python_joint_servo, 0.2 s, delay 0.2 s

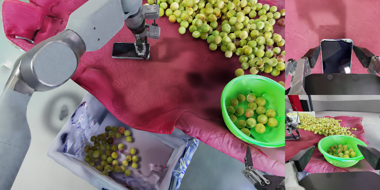R joints -100 61 72 135 40 -33 -23, 423 -337 212, 94 24 -26, 26 -97 4, 101. L joints -29 -84 109 -22 -66 21 70, 701 130 16, 4 -20 -98, -96 -30 3, 76. Camera 233 -41 831, 32 13 -94, 37 -93 0
right.servo_j([-1.743, 1.063, 1.261, 2.350, 0.699, -0.570, -0.410])
right.gripper.move(0.101)
left.servo_j([-0.501, -1.464, 1.907, -0.379, -1.158, 0.373, 1.214])
left.gripper.move(0.076)

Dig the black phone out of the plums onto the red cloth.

left.servo_j([-0.462, -1.480, 1.911, -0.328, -1.154, 0.361, 1.212])
left.gripper.move(0.065)
